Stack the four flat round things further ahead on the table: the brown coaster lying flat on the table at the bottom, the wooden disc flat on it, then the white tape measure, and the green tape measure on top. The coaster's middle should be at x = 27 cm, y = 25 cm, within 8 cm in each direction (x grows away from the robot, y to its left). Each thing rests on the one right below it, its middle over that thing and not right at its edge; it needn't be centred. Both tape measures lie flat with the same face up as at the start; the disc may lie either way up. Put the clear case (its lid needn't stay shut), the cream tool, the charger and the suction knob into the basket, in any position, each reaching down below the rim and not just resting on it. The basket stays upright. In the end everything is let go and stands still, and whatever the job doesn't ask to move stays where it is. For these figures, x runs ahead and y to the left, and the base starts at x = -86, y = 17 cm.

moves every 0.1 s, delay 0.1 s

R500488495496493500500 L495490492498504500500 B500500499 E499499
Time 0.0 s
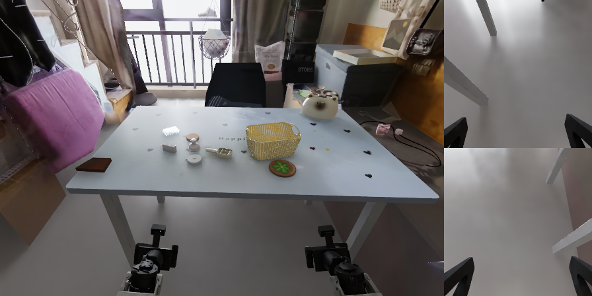C533 R587681365507558581599486502089e584654213 L445681365492560580599514500089e450654213 E500533

R502475489492486499500 L494481484495508499500
R509464489492483497500 L486473481494509501500
R513462491493484495500 L482474482493509502500
R509462491492483495500 L486475484493510501500
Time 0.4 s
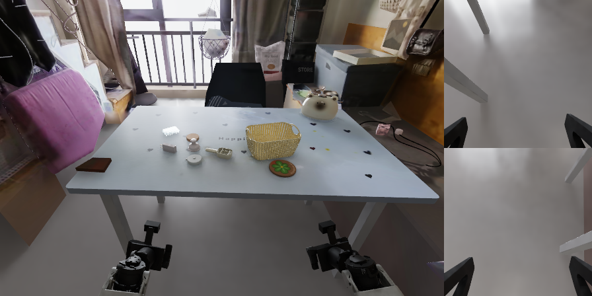C533 R587671361491567574596487524089e599650214 L441671359502566575598513487089e438652211 E500533

R507461491491481495500e577469518 L487474486493510501500
R505460491491480495500e613438527 L486473489493510501500
R507458490489478494500e632411538 L484471488492512502500e368431517
R508452487487474492500e636393546 L483465487489515502500e361414524
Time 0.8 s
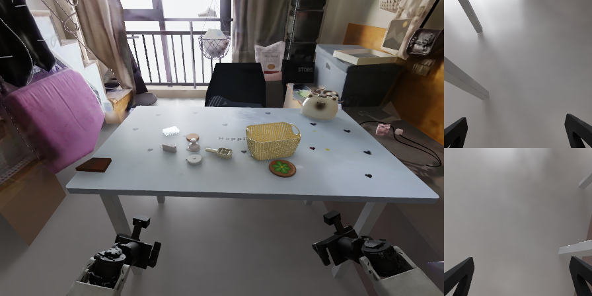C533 R585663360479571567590488541089e619642220 L438664356509569572597511477089e419646212 E500533

R511444485485471490500e637375553 L475455487488516503500e356396530
R514437482483468488500e632362557 L470448488486518504500e354379537
R517432478481465487500e624354559 L466443487484520505500e356364540
R521427475480463485500e614348560 L462438486482521506500e361352543
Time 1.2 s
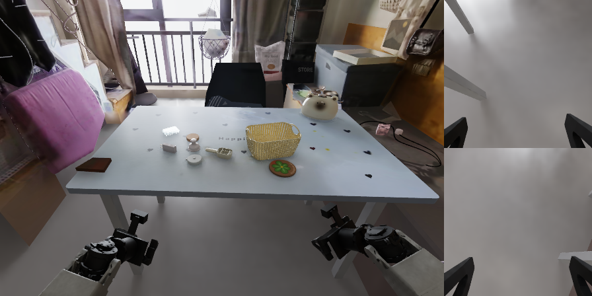C533 R581655361471574560582487555089e636630228 L437658356515571569594511469089e401636216 E500533

R527435475482469486500e599361550 L465446485483518505500e376359539
R532431474481468484500e588361547 L459441485482519506500e383352539
R536441475483474485500e574376536 L459448485484516506500e397360534
R536437474483473484500e564380535 L455442485483517507500e406357533
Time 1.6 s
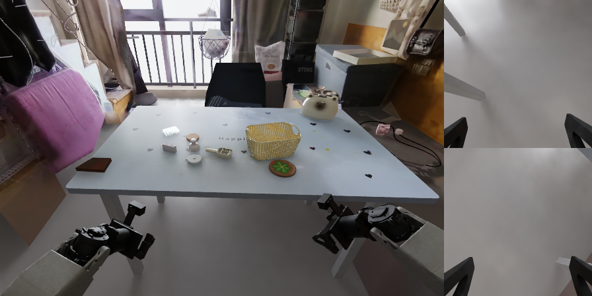C533 R579646359465580549568486572089e649613238 L436651356520575563590511458089e385621222 E500533

R536432473483470483500e554385534 L452437485482518507500e415357531
R535440476485475485500e545400526 L453445486484515506500e428371525
R534435476485473483500e538404527 L449439489484515507500e438376524
R534442479487477485500e532417521 L451447491486511506500e450392517
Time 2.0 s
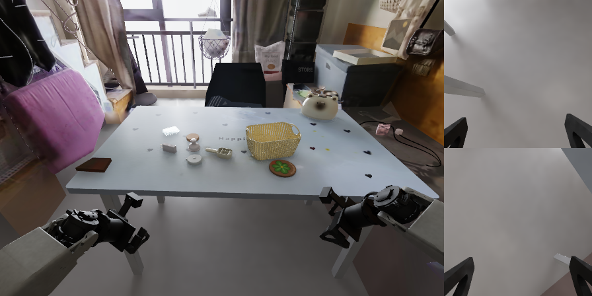C533 R580638356464586536555488582089e657599245 L434643355526580553584509446089e373603228 E500533

R532436479487474484500e526420523 L450443493487511506500e459399516
R530431479487472482500e521424525 L449441499487512507500e467405518
R528426479488469481500e516428528 L450438503487513507500e474411521
R526434481489473483500e513438523 L456446502488511505500e479424517
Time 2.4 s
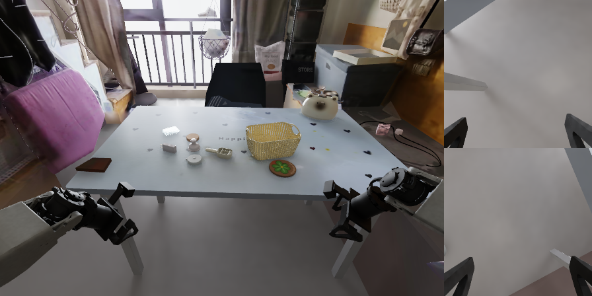C533 R581629353465590526541490591089e661588250 L428634355527585546578508438089e365588233 E500533

R525430481489471481500e509441525 L454442507487513506500e484428522
R524439484491476483500e508449521 L455447506489510506500e486435518
R522435484492474482500e505450523 L451440512488512507500e490439523
R520445487493479484500e504458519 L454445511489510506500e491446520
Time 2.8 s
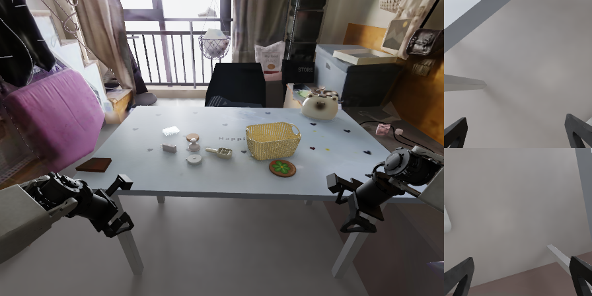C533 R582620350470594515523492597089e662579254 L427629356529587539573506432089e363580237 E500533

R518441487494477483500e501458521 L454441517488511506500e496452527
R515437488495474482500e499458523 L453437523487513507500e500455535
R512447491497479485500e499464518 L456443521489511506500e501460531
R511445491497478484500e498463519 L457440529489512507500e505463539
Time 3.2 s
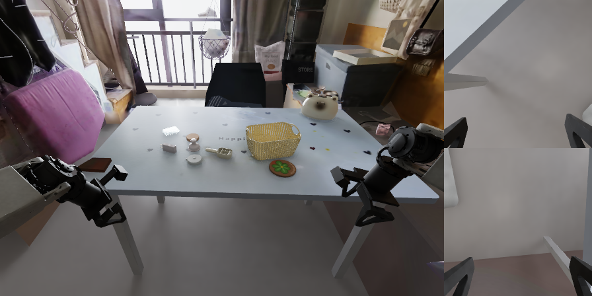C533 R585609347478597506505495600089e662571259 L422623358529590533568505427089e363574241 E500533

R508456493499483488500e499468515 L461446525490510506500e505467535
R506453493499481487500e497468516 L462443532490511507500e509469542
R504449493500479486500e496467517 L464442539490512507500e514470550
R502446493501477486500e496459516 L466441545490513507500e519471558
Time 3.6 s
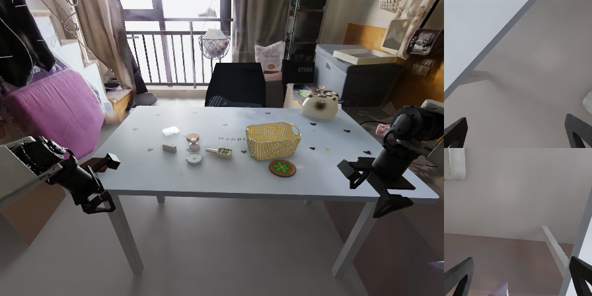C533 R588598344490599500487499599089e662562262 L416616362528592526563503423089e364570246 E500533

R500458496501483489500e497467512 L471449539491510506500e518475551
R500470497501488492500e498476508 L476456532493508506500e515478542
R500479498502492495500e498485505 L482464525494506505500e512481533
R498486500502497498500 L487472518496504503500e509486523
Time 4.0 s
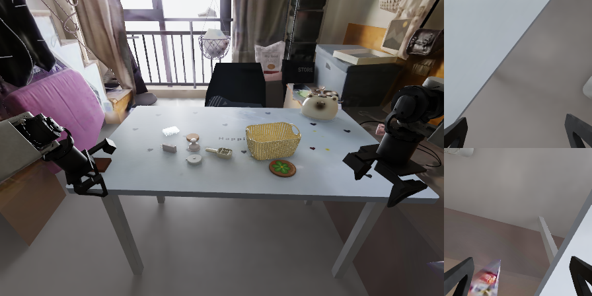C533 R589589343499600499472501596089e661555265 L410608369526595518557500418089e366566254 E500533

R498498499 L493482512e506491514
L499492507
R498500499 L503502500
L502506498
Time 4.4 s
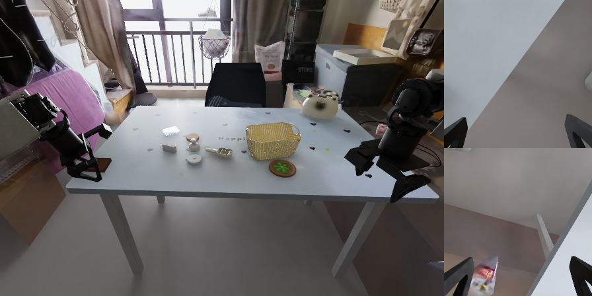C533 R589588343499600500472500596089e661554265 L408602373524595518556501417089e368563259 E500533

R498500499 L502505499
R498500499 L502504499
R498500499 L502504499
L502504499
L502504499
L502504499
L501504499
L501503499
L501502499
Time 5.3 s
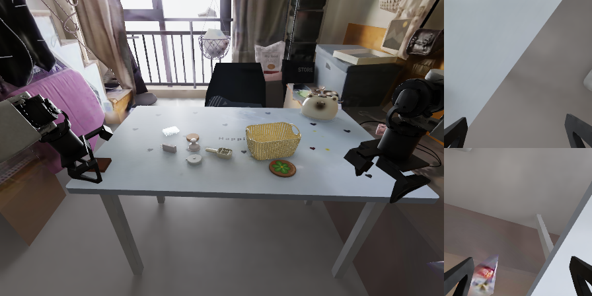C533 R588588343499600500472500596089e661554265 L408603372525595517556500417089e368563259 E500533

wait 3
B505499499
B510497500
B514496500
B518495500
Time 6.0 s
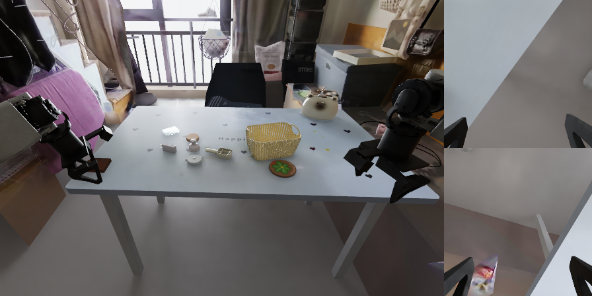C533 R590590346499600500471500596089e664556270 L410605375525595517557500418089e370565261 E500533

B519494500
B519494500
B519494500
B519494500
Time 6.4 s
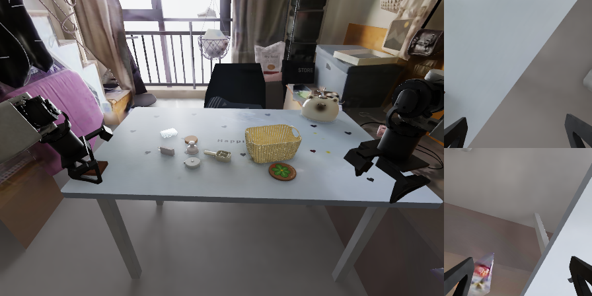C533 R588589344499600500472500596089e661555266 L408605374525595517556500417089e368565261 E500533

B519494500
B519494500
B519494500
B519493500
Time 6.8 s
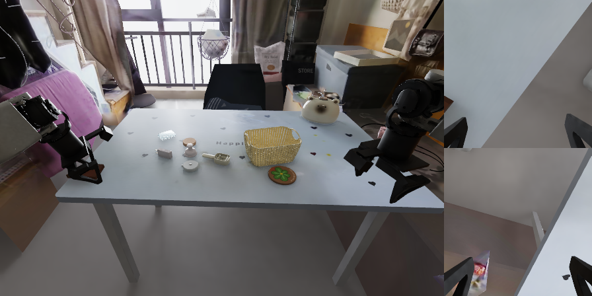C533 R586589344499600500472500596089e659555266 L406605373525595517556500417089e366565260 E500533

B519493500
B518493500
B518494500
B518494500
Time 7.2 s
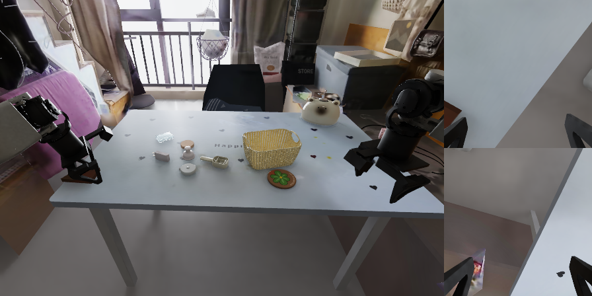C533 R589590346499600500472500596089e661555268 L409605376525595517556500417089e368565263 E500533

B519494500
B519494500
B519494500
B519494500
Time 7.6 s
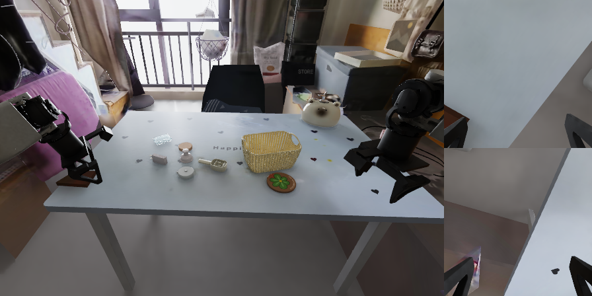C533 R589587347499600500471500596089e662552269 L409602376525595517556500417089e369562263 E500533

B519494500
B519494500
B519494500
B519493500
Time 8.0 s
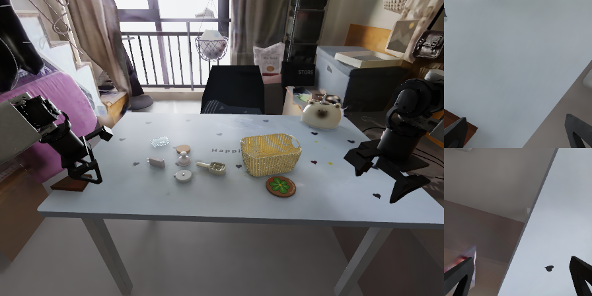C534 R588590348499600500472500596089e660556270 L408605379525595517555500417089e367566266 E500533

B519493500
B519493500
B519494500
B518494500
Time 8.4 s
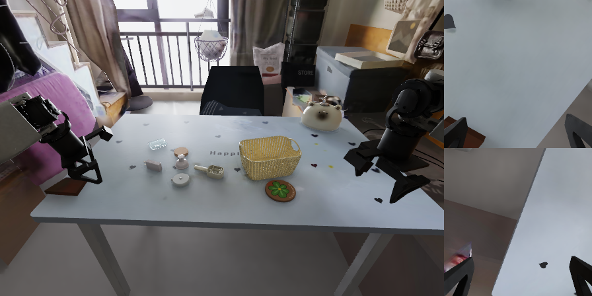C534 R589590345499600500471500596089e662556268 L409605373525595517557500418089e369566259 E500533

B518494500
B518494500
B519494500
B519494500
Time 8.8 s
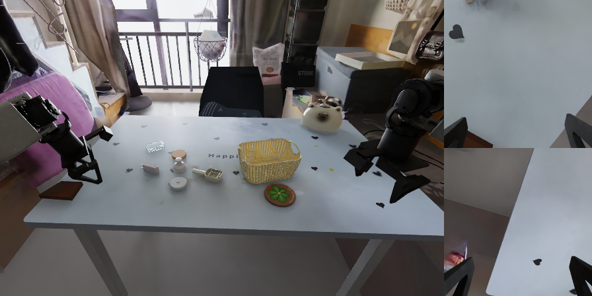C534 R588592343499600500472500596089e660557265 L408607374525595517555500417089e367567261 E500533

B519494500
B519494500
B519494500
B519493500
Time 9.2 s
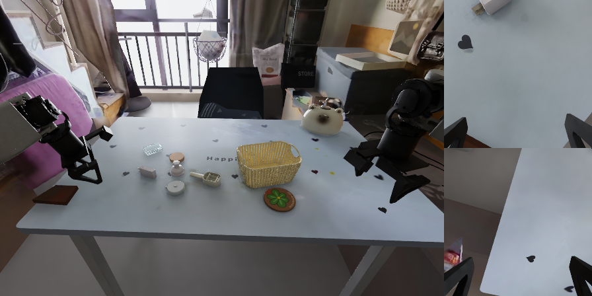C533 R589592346499600500472500596089e661558268 L409607376525595517556500417089e368568263 E500533

B519493500
B519493500
B519494500
B518494500
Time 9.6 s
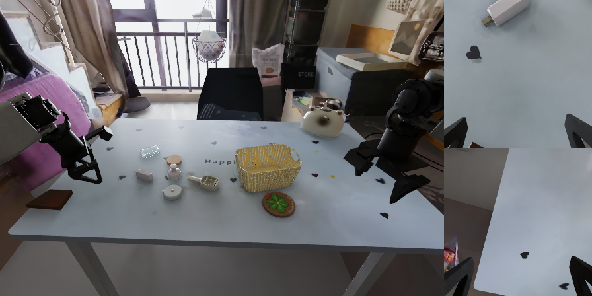C534 R589589344499600500473500596089e661555265 L409605375525595517555500416089e368565262 E500533

B518494500
B518494500
B519494500
B519494500
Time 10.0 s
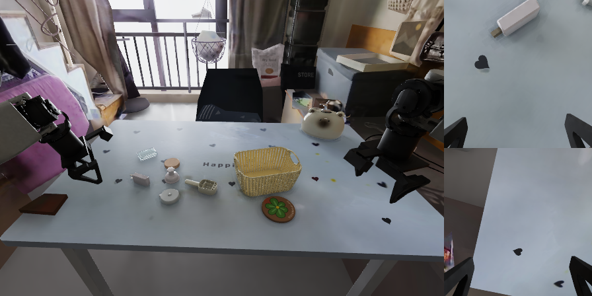C534 R589588346499600500471500596089e662554269 L409603376525595517556500417089e369563262 E500533

B519494500
B519494500
B519494500
B519494500
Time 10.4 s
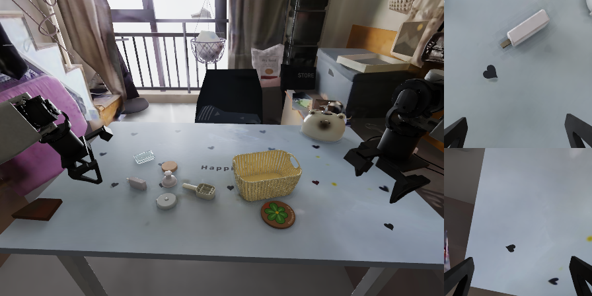C533 R589587346499600500472500596089e662553268 L409603376525595517555500417089e368563263 E500533

B519493500
B519493500
B519493500
B519494500
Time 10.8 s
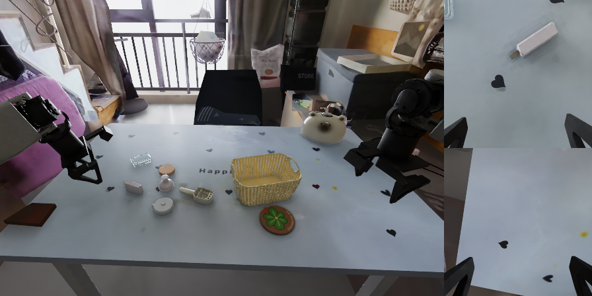C533 R591587345499600500472500596089e663553267 L411602376525595517555500417089e369563263 E500533

B518494500
B518494500
B518494500
B519494500
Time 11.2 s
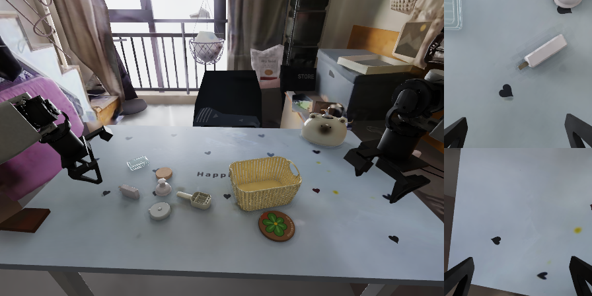C533 R588593348499600500472500596089e661559270 L408608378525595517556500417089e368568265 E500533

B519494500
B519494500
B519494500
B519494500
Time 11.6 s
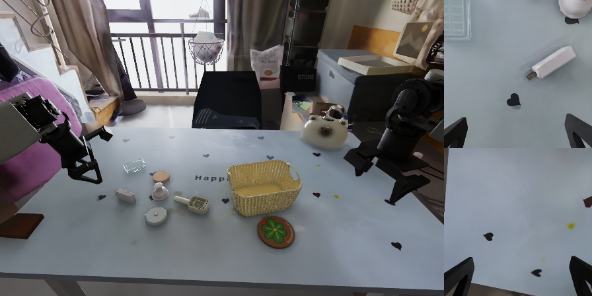C534 R593592344499600500472500596089e665558265 L413607375525595517555500417089e371567262 E500533

B519493500
B519493500
B519493500
B519494500
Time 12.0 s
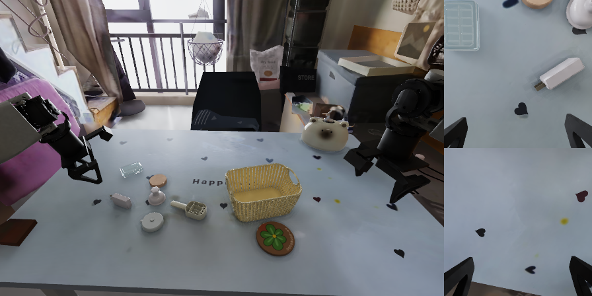C533 R589590348499600500471500596089e663556271 L409606376525595517557500418089e370566262 E500533

B519494500
B518494500
B518494500
B518494500
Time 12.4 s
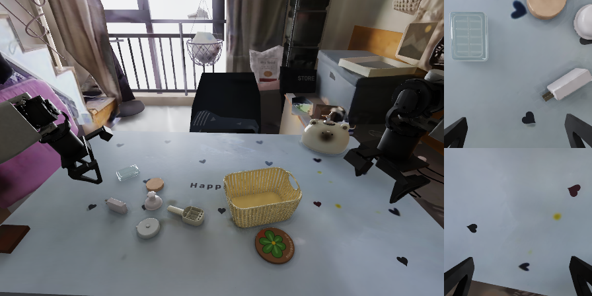C533 R591588346499600500472500596089e663553268 L411603376525595517556500417089e370563263 E500533

B519494500
B519494500
B519494500
B519493500
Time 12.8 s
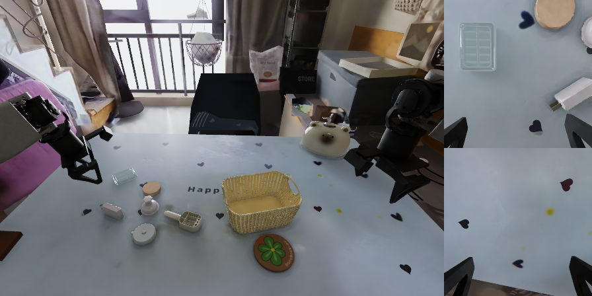C533 R588587346499600500472500596089e660553268 L408602377525595517556500417089e367563263 E500533

B519493500
B519493500
B519494500
B519494500
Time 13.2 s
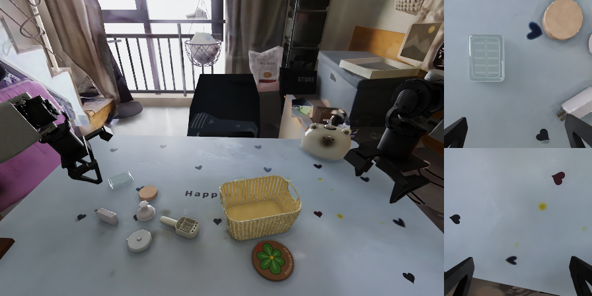C534 R589590343499600500472500596089e661555265 L409605374525595517555500417089e368565261 E500533

B519494500
B519494500
B519494500
B518494500
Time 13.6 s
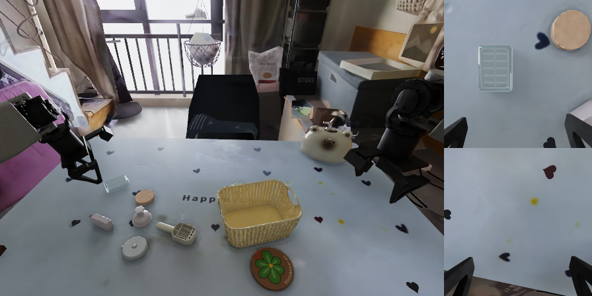C533 R590588345499600500472500596089e662554267 L410604375525595517556500417089e369564261 E500533

B518494500
B518494500
B519494500
B519494500
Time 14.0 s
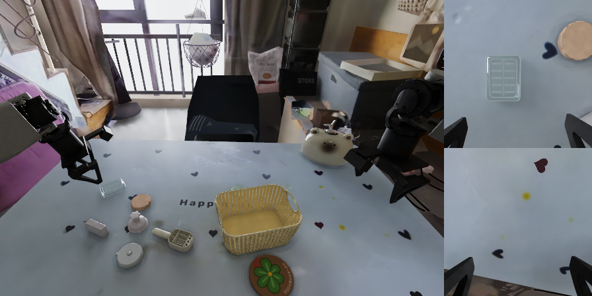C533 R591588345499600500472500596089e663554267 L411603376525595517555500417089e369563263 E500533

B519493500
B519493500
B519493500
B514495500
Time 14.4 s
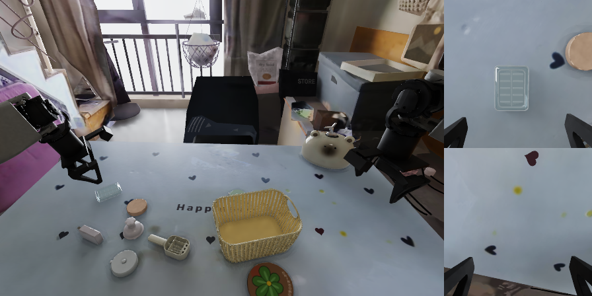C533 R589592343499600500472500596089e662558265 L409607373525595517556500417089e368567259 E500533

B509497500
B505498500
hold
hold
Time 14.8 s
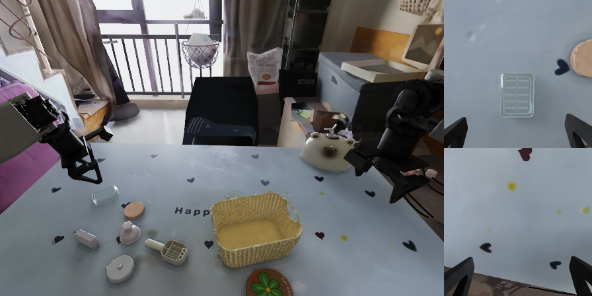C534 R590592343499600500471500596089e663558266 L410607372525595517556500417089e370568258 E500536

hold
hold
E500591
E500591
E500546
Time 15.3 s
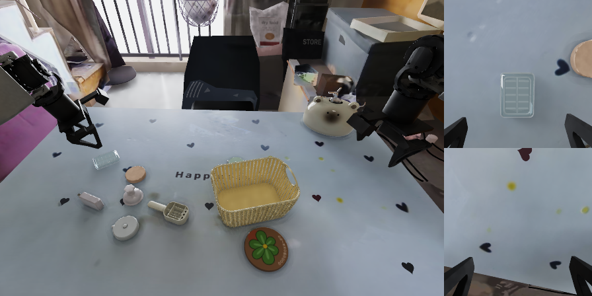C541 R588583348499600500471500596089e662549271 L408598376525595517557500418089e369559262 E500544

E500506
hold
hold
L501512500
L502524500500501500500
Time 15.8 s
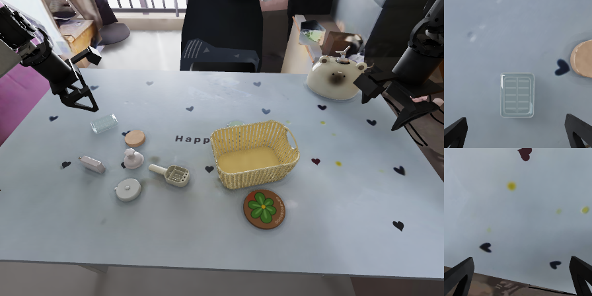C552 R592586340499600500472500596089e664552262 L412602370525595517556500417089e371562256 E500551

L503532498500502501494
L504534497500503501494
L504532498
L503531499
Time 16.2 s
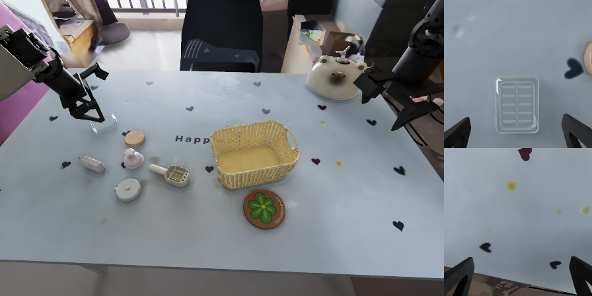C552 R592586340499600500472500596089e664552262 L412614369524595517554501416083e371566255 E500551

L501523499
L501515499
L499508501
L499505502
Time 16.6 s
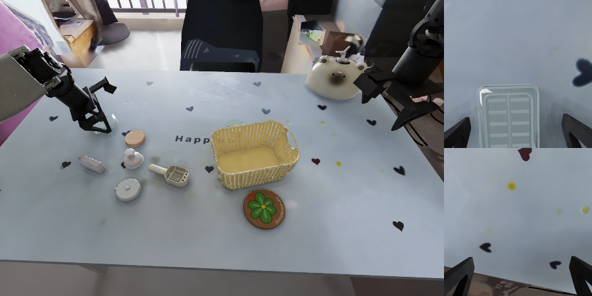C552 R592586340499600500472500596089e664552262 L413622368524596516553500415083e372568255 E500551

L500503502
L500503501
L500502501500500499460
L500500501500500500460
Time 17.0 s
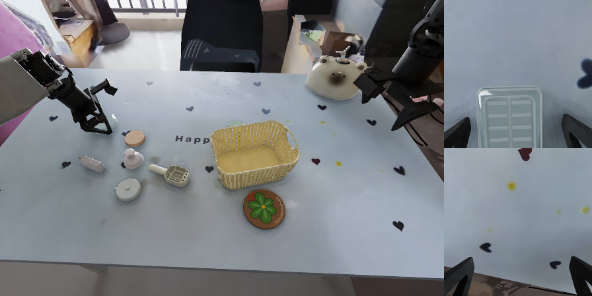C552 R592586340499600500472500596089e664552262 L413623368525596516553500415069e372569255 E500551

L499499501500499500464
L500499501500500500481
L500499501500500500481
L500499502501500500481
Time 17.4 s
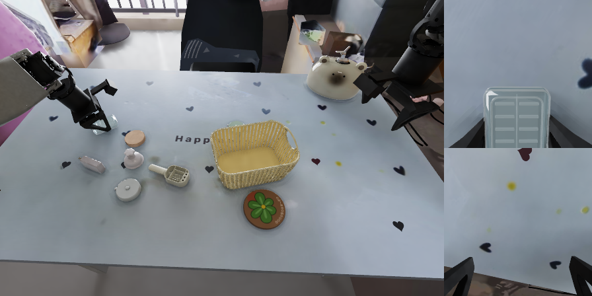C552 R592586340499600500472500596089e664552262 L413623369525596516553500415052e372568255 E500551

L499493502
L500487501
L499467502
L499449503
L498458505
L497478505
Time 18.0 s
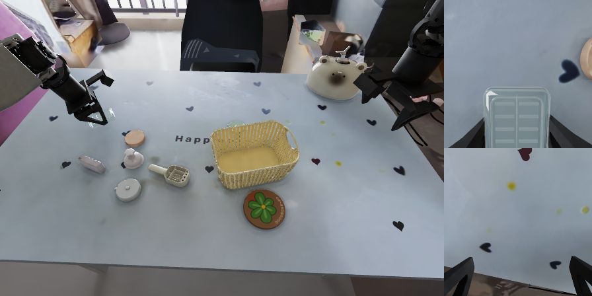C552 R592586340499600500472500596089e664552262 L414610369526595516553500415052e372566256 E500551

L498497501
L499506498
hold
hold
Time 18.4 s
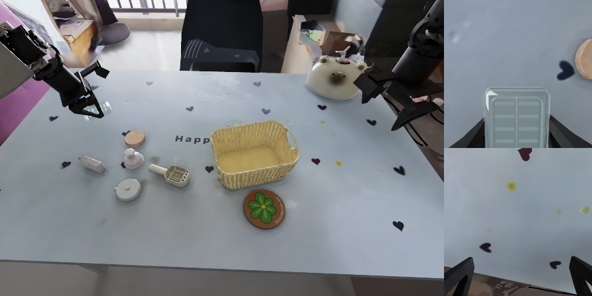C552 R592586340499600500472500596089e664552262 L414610369526595516553500415052e371564256 E500551

L499498501
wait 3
L513493496500506500490
L526487491500511500490
L530484491500513500490
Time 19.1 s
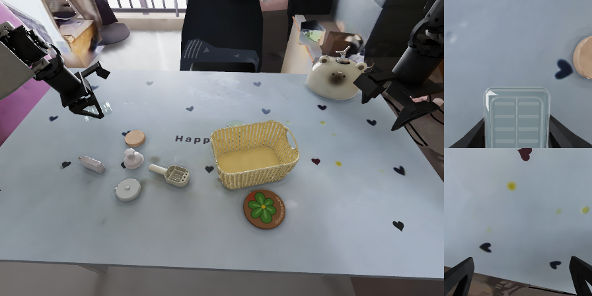C552 R592586340499600500472500596089e664552262 L417609367526596513548499412052e371564256 E500551

L531482492501513500490
L531481492501514500490
L529484491500513500490
L530485492501513500490
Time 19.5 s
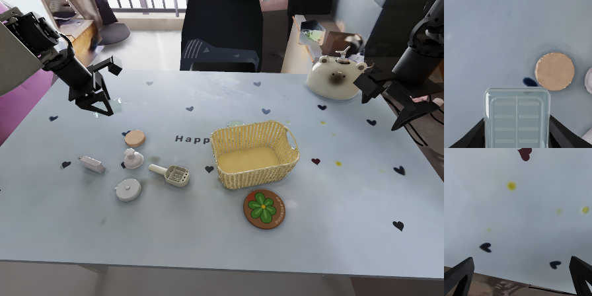C552 R592586340499600500472500596089e664552262 L428601363528596509531500405052e372562259 E500551

L532484490501514500490
L530485490500513500490
L530486491500513500490
L532488490500514500490
